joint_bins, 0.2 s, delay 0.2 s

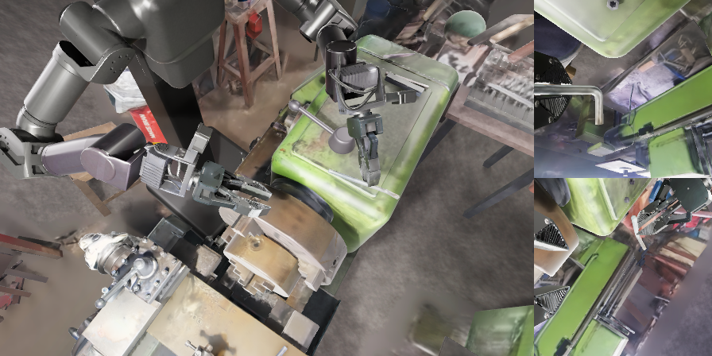R joints 15 -54 -15 -145 -31 40 11, 481 -219 142, 84 42 -33, 53 -73 42, 41. L joints -51 26 -46 -99 134 -13 62, 631 7 107, 64 -45 -62, 49 -39 78, 12. Camera 661 -423 833, -28 33 -90, 76 65 0

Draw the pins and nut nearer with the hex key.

92 123 161 137 134 133 132 98 132 112 123 132 119 111 122 0
